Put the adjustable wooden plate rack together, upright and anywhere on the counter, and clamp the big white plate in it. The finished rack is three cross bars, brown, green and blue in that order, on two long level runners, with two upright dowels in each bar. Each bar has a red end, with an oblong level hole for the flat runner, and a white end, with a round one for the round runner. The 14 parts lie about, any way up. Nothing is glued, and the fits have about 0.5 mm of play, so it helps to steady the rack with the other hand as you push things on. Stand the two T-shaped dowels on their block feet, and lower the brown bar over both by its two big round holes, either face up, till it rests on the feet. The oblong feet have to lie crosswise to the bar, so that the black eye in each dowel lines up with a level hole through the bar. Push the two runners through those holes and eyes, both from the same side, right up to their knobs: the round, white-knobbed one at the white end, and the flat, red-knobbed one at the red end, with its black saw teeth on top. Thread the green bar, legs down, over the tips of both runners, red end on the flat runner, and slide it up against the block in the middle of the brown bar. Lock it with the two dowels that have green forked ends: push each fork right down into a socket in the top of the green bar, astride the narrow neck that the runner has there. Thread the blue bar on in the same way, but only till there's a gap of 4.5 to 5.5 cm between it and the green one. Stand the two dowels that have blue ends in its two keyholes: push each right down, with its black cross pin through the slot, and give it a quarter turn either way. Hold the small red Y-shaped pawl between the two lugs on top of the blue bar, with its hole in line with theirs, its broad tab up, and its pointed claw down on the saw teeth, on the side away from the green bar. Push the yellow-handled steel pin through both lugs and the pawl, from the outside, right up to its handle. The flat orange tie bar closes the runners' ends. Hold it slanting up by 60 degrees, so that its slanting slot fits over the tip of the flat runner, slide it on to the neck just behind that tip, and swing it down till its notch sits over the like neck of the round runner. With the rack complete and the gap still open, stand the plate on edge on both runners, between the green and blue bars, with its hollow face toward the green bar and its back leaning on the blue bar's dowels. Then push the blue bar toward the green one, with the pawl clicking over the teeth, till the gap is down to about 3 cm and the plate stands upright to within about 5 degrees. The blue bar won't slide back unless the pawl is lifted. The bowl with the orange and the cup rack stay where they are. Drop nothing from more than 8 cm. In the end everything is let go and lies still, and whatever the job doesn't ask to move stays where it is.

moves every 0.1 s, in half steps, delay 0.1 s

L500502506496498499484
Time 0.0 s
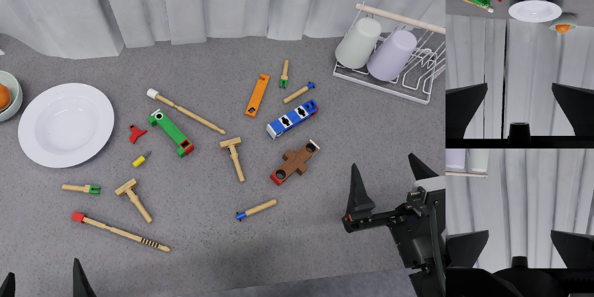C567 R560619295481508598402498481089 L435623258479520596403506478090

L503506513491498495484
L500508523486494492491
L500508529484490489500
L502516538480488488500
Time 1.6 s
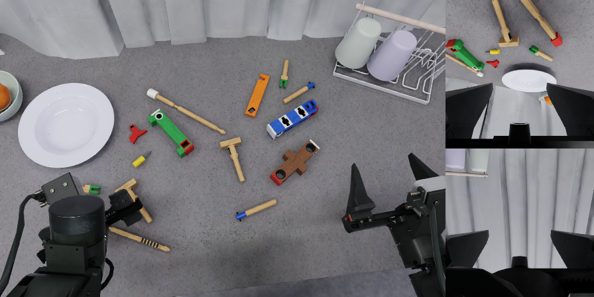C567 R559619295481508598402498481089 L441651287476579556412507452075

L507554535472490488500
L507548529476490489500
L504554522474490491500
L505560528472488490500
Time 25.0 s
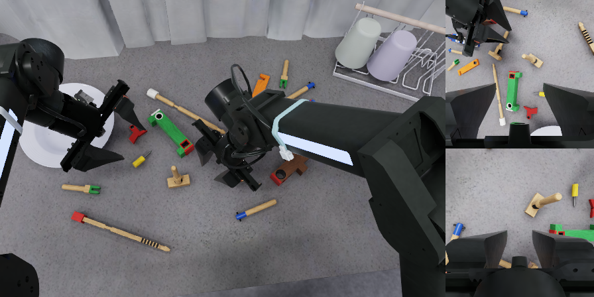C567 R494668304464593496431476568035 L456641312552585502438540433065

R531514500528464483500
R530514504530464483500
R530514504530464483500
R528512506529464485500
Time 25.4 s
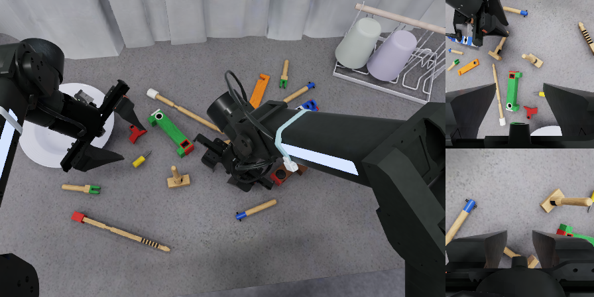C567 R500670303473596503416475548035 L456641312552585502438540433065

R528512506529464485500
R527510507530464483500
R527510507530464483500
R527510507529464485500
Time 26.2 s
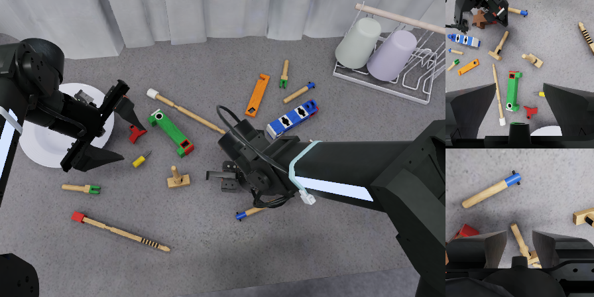C567 R511676302485596523401485500035 L456641312552585502438540433065

R513502512522476489500
R509500511519482493500
R510500509519482493500
R510500507519482493500
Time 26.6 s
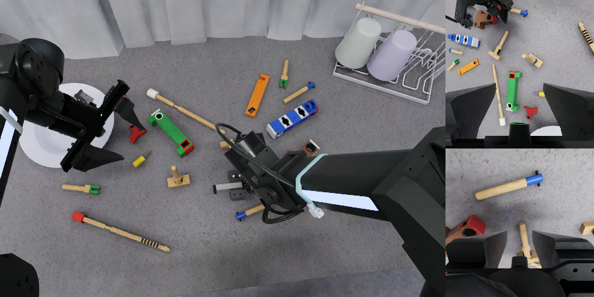C567 R515677303487594531402491485035 L456641312552585502438540433065

R506498510516486494500
R506498510514486494500
R508500508514486494500
R506498508511490497500
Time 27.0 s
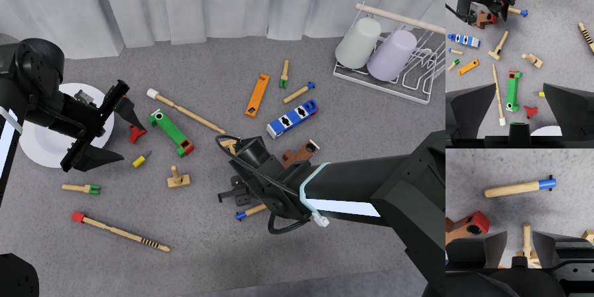C567 R517678303488593536403497475035 L456641312552585502438540433065

R500494508509496498500
R495492511506498500500
R497494510
R498496508
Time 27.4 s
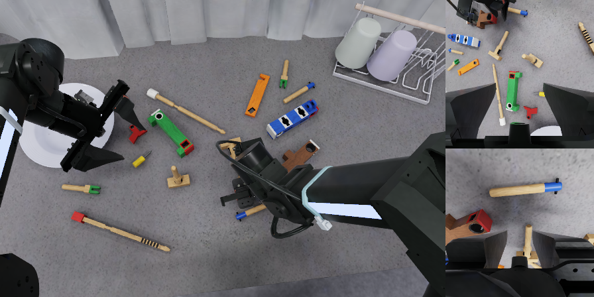C567 R517678303487592537404498473035 L456641312552585502438540433065

R498496506
R498496506
R499498504
hold
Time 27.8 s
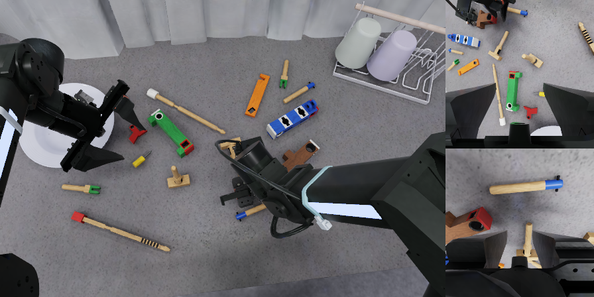C567 R517677304487591538404498473035 L456641312552585502438540433065

hold
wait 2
R490502506
R483502510
R483506508
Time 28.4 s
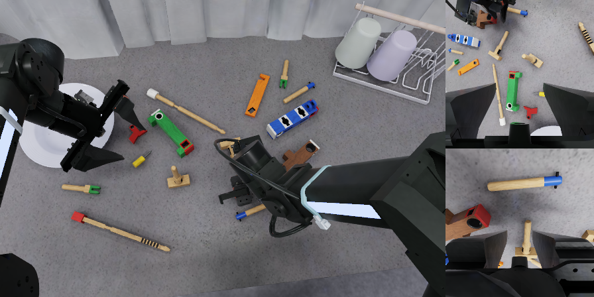C567 R514677305486591540404498472035 L456641312552585502438540433065

R496508501
R496508501
R493506504
R491508504
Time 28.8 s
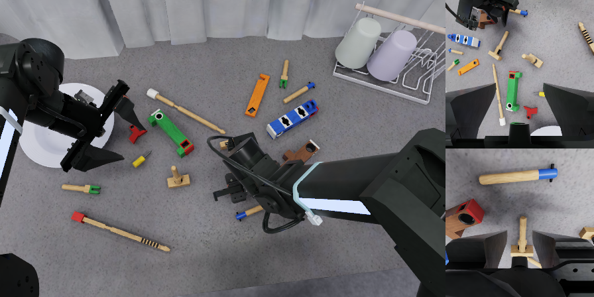C567 R512677306486591540404498472035 L456641312552585502438540433065

R491508504
R494508500
R498506499
R503506497
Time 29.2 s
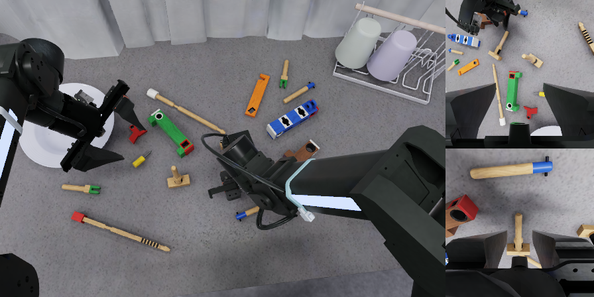C567 R510678307486591540404498472035 L456641312552585502438540433065

R505506497
R505506497
R505504497
R503504497
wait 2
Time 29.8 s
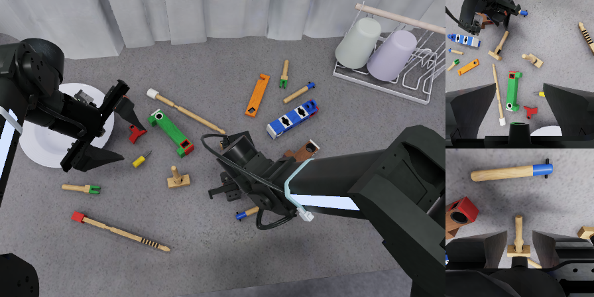C567 R511678307487591539404498473035 L456641312552585502438540433065

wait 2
R499502502
R499504502
R499508504
R498512508
R497512510
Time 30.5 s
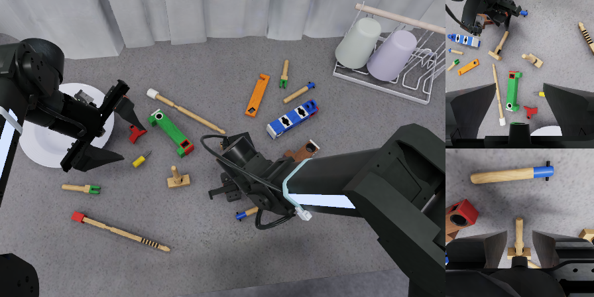C567 R511680307488592538404499473035 L456641312552585502438540433065

R495510509
R495510509
R495512509
R495512509
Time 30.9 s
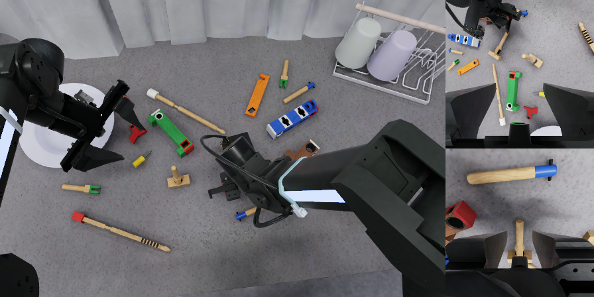C567 R511683308488592538404499473035 L456641312552585502438540433065

R495510509
R495510511
R495512509
R493512509
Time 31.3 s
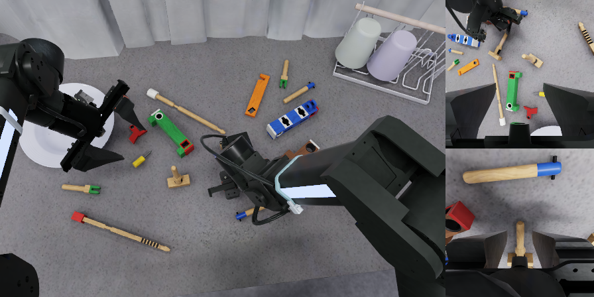C567 R511685309488592539404499474035 L456641312552585502438540433065

R494512507
R494510507
R495508505
R496508505
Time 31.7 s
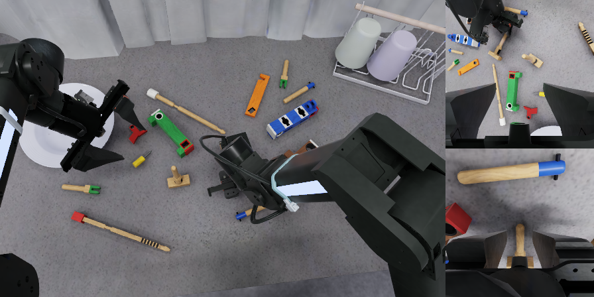C567 R510687310488592539404499473035 L456641312552585502438540433065

R497506503
R496506501
R496506501
R496508501
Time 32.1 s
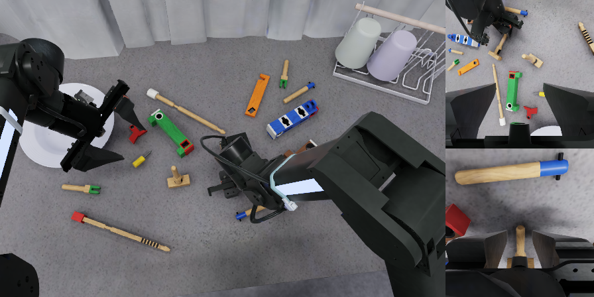C567 R510688311488591539404499474035 L456641312552585502438540433065

R496510499
R499512498
R502514494
R500500500500500500500
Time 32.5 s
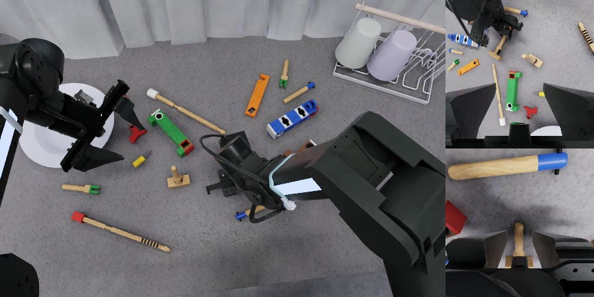C567 R509688312487590541404498474035 L456641312552585502438540433065

R500500500
hold
hold
hold
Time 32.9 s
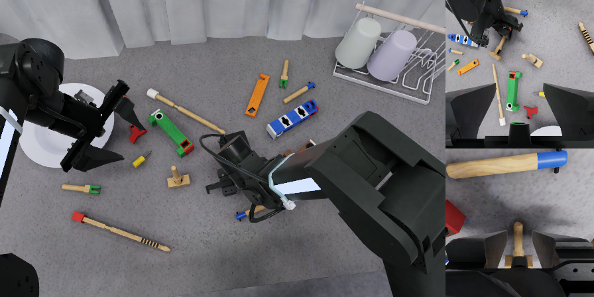C567 R509688312487590541404498474035 L456641312552585502438540433065

R504502495
R504500493
R507500490
R508500488496498499500
R505500491
R502500492
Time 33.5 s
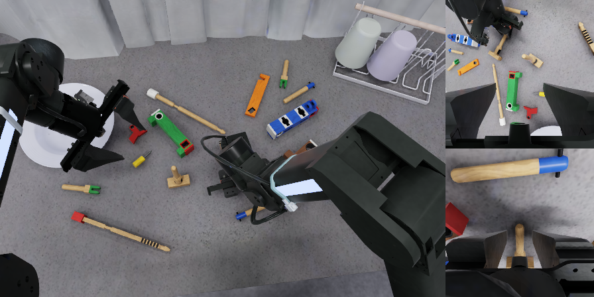C567 R510688311487591540403498474035 L456641312552585502438540433065

R502500494498498499465
R502500494498498499465
R501500496498500499479
R501500498498500499490
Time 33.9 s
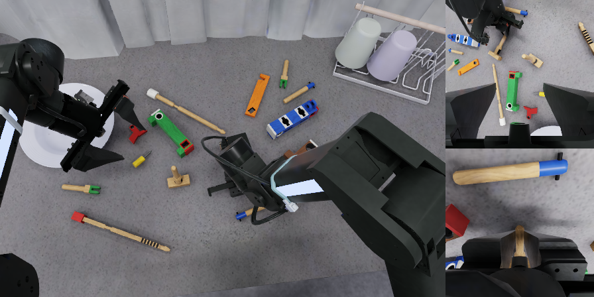C567 R510688311487591540404498473012 L456641312552585502438540433065

R501500498500500500490
R501500498500500500490
R500500500
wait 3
R498486499
R498472499
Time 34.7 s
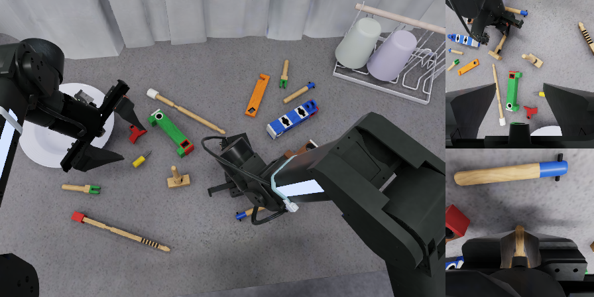C567 R511688310488591539404499473012 L456641312552585502438540433065

R493454504506496502490
R485444510512490501490
R473448513518482501490
R469454516525478499490
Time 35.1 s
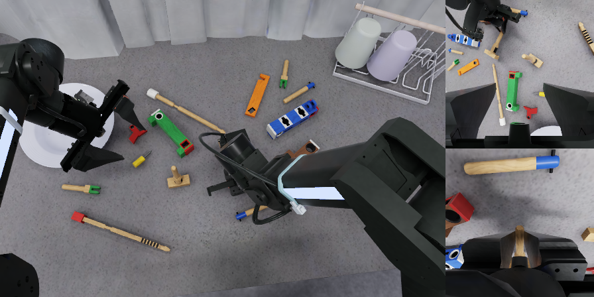C567 R509679310486590541405500468012 L456641312552585502438540433065

R465462513530474496490
R463464515534472497490
R463466513537470496490
R465468513537470494490
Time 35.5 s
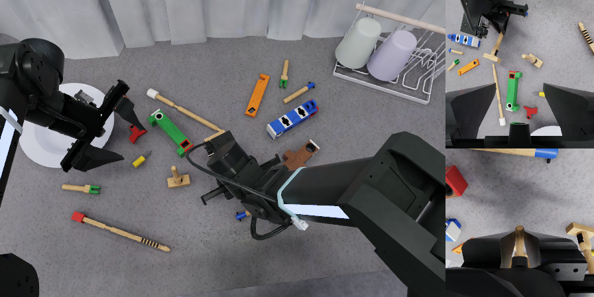C567 R504675310481583552413510452012 L456641312552585502438540433065

R460458516539472494490
R458448517540474499490
R450436517543478503490
R443430518544478506490
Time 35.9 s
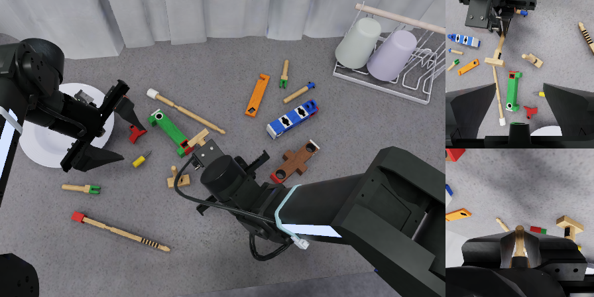C567 R497669311473572564423524441012 L456641312552585502438540433065

R440430508543476508490
R442434499540476507490
R450450484535474499490
R456462473531472492490
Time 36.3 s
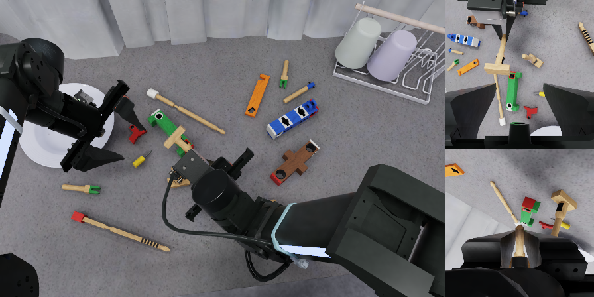C567 R488660309461557573434538435012 L456641312552585502438540433065

R470484467527472485490
R479498463522474479490
R491508464520476474490
R495512465518476472490
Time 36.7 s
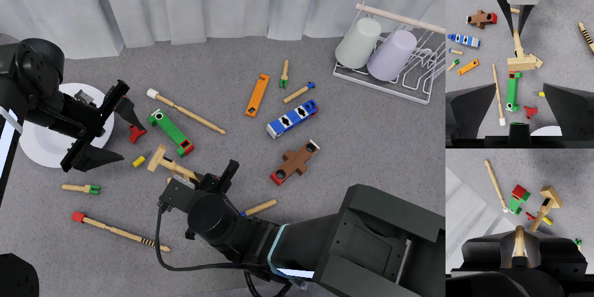C567 R484660301457554572453555430012 L456641312552585502438540433065

R502514471517478469490
R504514472517478469490
R507514475517480469490
R509514475517480467490
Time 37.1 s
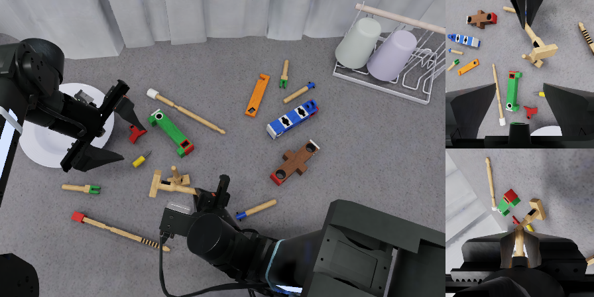C567 R486665294458558570477568430012 L456641312552585502438540433065

R510508480517482467490
R509506482517482467490
R509504484517482467490
R508502486520482466490
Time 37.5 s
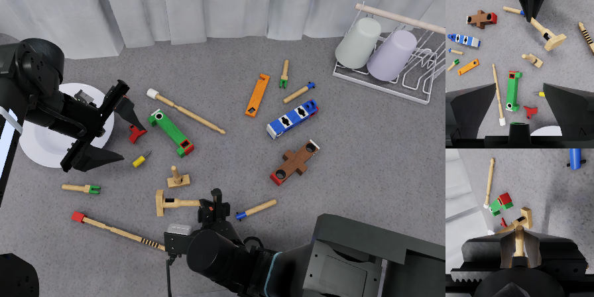C567 R488667290463560571502577436012 L456641312552585502438540433065

R508496488520482466490
R507494490522484467490
R503488490521484469490
R500484492523484469490
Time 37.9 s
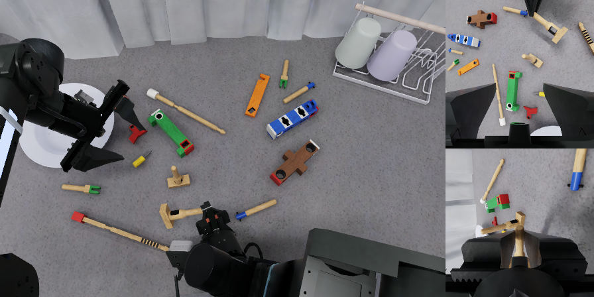C567 R489667287468559574528581448012 L456641312552585502438540433065

R495482495523482469490
R491478495525482470490
R487474496525484470490
R485474494525484470490
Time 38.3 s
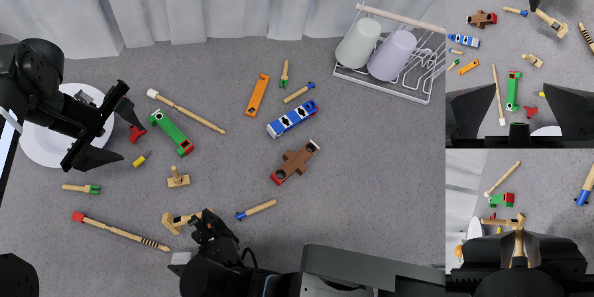C567 R488665285472555579550578464012 L456641312552585502438540433065

R483474495525484470490
R481474495525484470490
R479476494525484470490
R477478494524484467490
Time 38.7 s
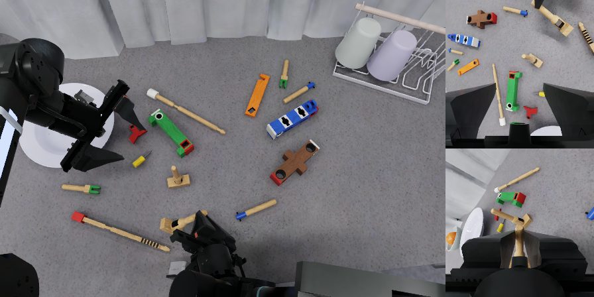C567 R485662283473548583569570481012 L456641312552585502438540433065

R477482494522484467490
R477484494522486467490
R481490495520486464490
R482494497520488464490
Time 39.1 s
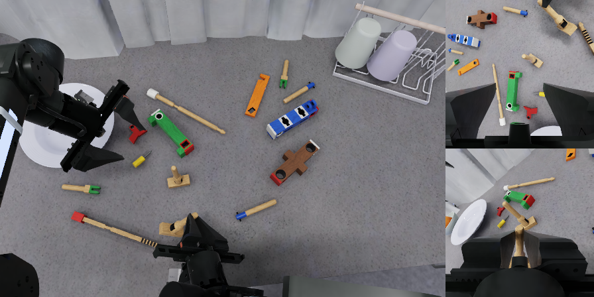C567 R481660281475544586584554497012 L456641312552585502438540433065

R485498500518488464490
R487500501517490461490
R489502501517490461490
R491504502517490461490
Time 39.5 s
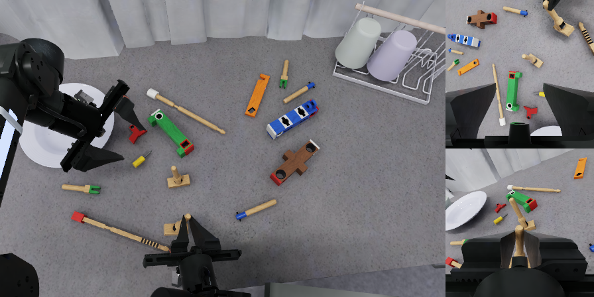C567 R478661281478540589595531509012 L456641312552585502438540433065

R490504506515492463490
R488504507514492464490
R493502504510496478490
R495502503509498484490
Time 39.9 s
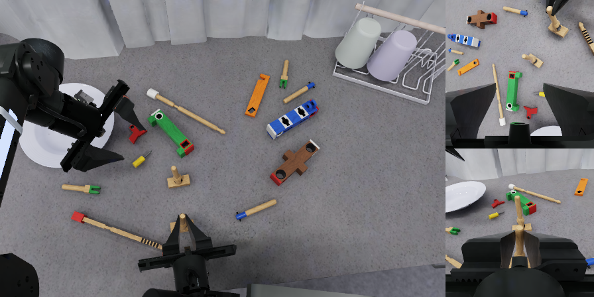C567 R477663282482538591598509516012 L456641312552585502438540433065

R493500504508498486490
R495500503505498489490
R499498502504500495490
R499496502
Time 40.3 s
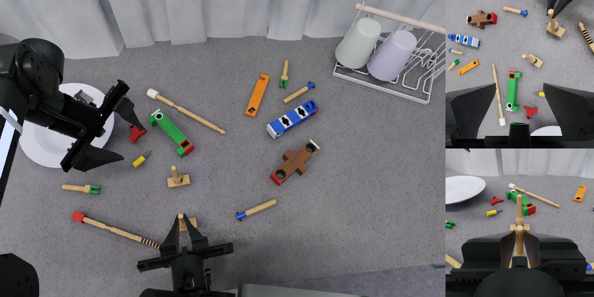C567 R476664282483537591598502518012 L456641312552585502438540433065

R499496502
R499496502
R499496502
hold
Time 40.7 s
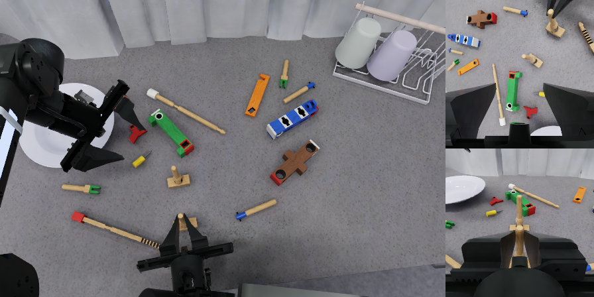C567 R476664282484537592599502517012 L456641312552585502438540433065

hold
hold
hold
hold
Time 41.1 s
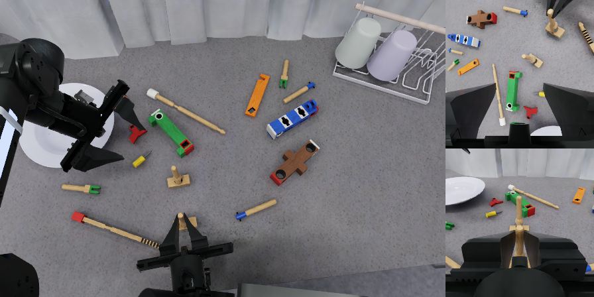C567 R476664282484536592599502517012 L456641312552585502438540433065

hold
R500502500
R500504500
R500508500
R500510500
R500510500
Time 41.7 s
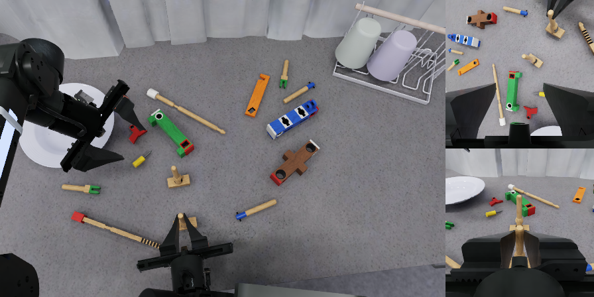C567 R476665282484536592599502517012 L456641312552585502438540433065

R500510500
R500508500
R500506500
hold
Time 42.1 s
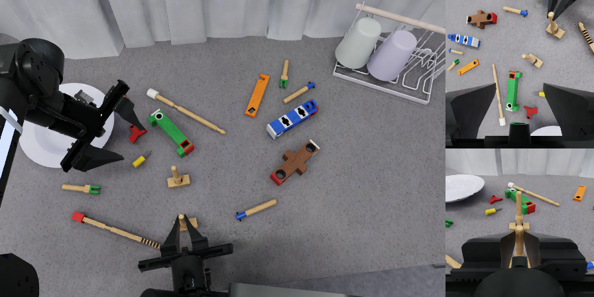C567 R476666282484536592599502517012 L456641312552585502438540433065

hold
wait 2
R500502500500498500517
R500502500500498500517
R500502500498498499514
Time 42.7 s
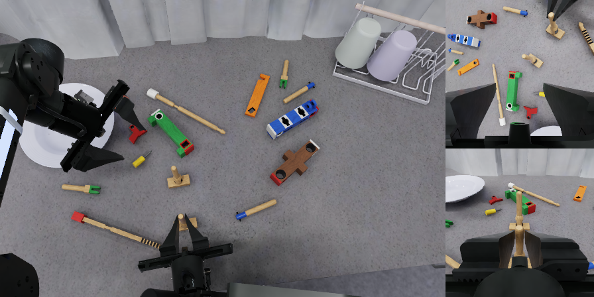C567 R476666282483536592599502517025 L456641312552585502438540433065

hold
hold
hold
hold
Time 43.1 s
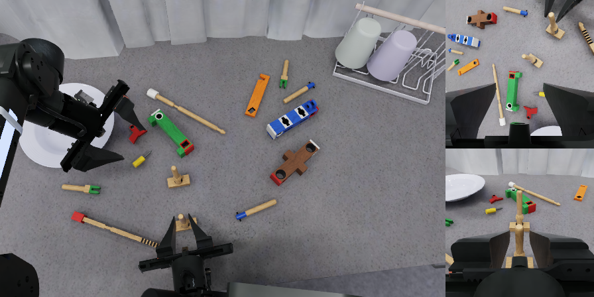C567 R476667282483536592598502518028 L456641312552585502438540433065

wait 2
R501494488
R503490474
R513492462498504501515
R523496461495508505515
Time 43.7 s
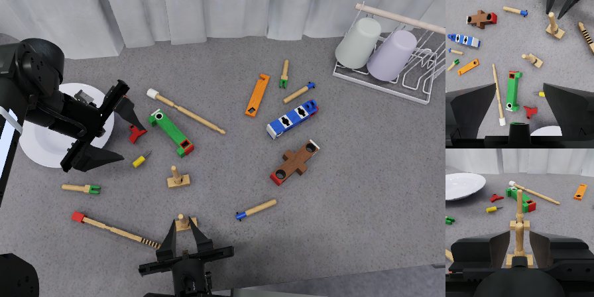C567 R476666278483538591598502518034 L456641312552585502438540433065

R541506472492514508508
R554514484489520511500
R568522496484526514500
R574526502483530518500
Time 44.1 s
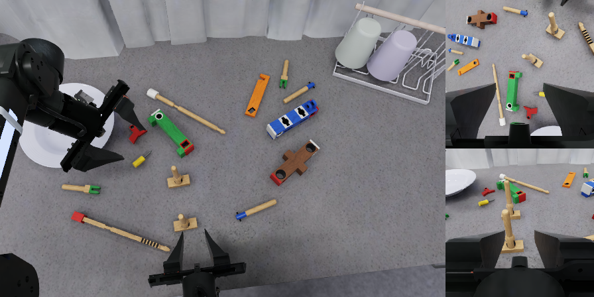C567 R485668274490544589599508507042 L456641312552585502438540433065

R576522504482534522500
R574518502483534524500
R568512500484534527500
R566512500485534525500
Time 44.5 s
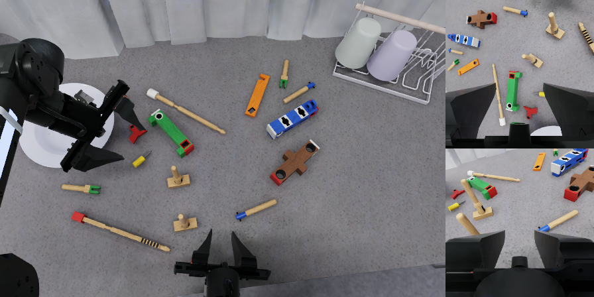C567 R499671276502553585597521485042 L456641312552585502438540433065

R563510503485536525500
R561512504487536525500
R557512505487534525500
R554512507487534525500
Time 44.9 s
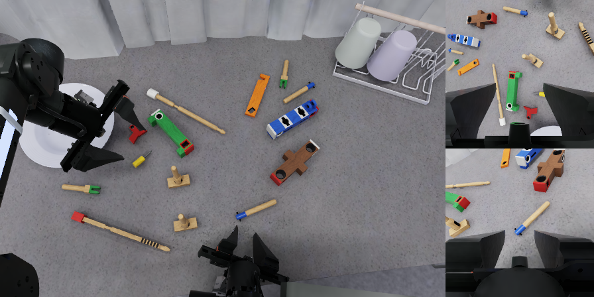C567 R511672277511561578587533462042 L456641312552585502438540433065

R547510509487534525500
R543510510487534525500
R535510510487534525500
R530510510489534526500
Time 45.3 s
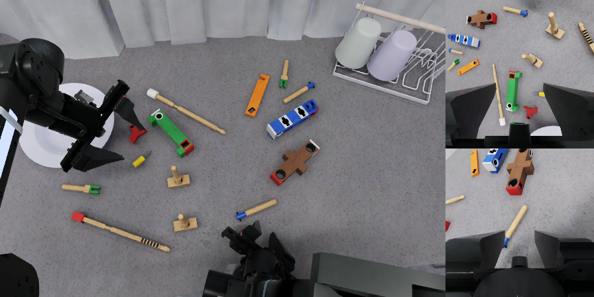C567 R520674280518570570571540442042 L456641312552585502438540433065

R522508510488534528500
R520508512490532528500
R513506514490532530500
R508506515490532530500
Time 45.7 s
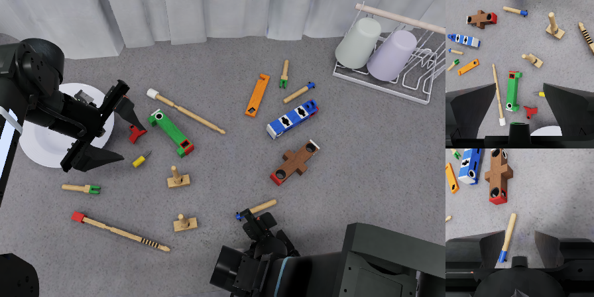C567 R525675283520577560550545426042 L456641312552585502438540433065

R503502518491530531500
R503502518491530531500
R502502521491530531500
R500502523493530531500
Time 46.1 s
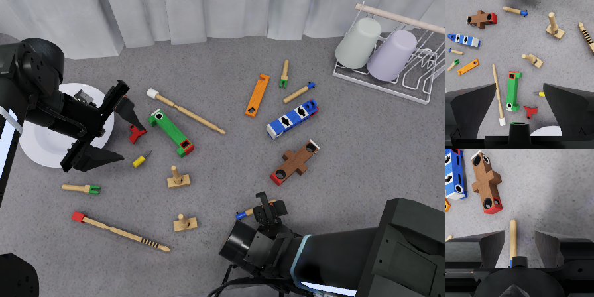C567 R527675287516584552525547416042 L456641312552585502438540433065

R499500525493530533500
R501498525491530533500
R502498530491530533500
R502498530491530531500
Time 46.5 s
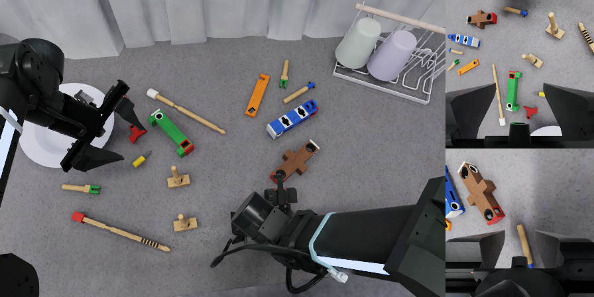C567 R529675292510589544500545411042 L456641312552585502438540433065

R504498532493530531500
R505496535493530533500
R508496538493530533500
R508494539493530531500
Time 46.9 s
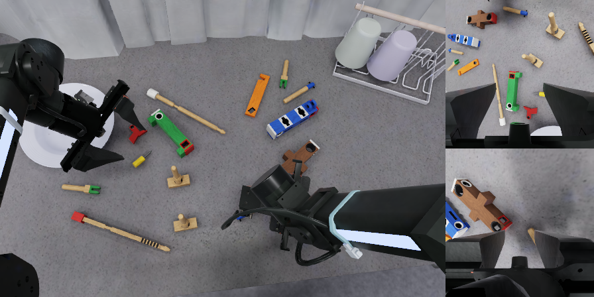C567 R533675298501592538474537411042 L456641312552585502438540433065

R509494542493530531500
R511494542493530531500
R517494542493530531500
R519496543493530531500
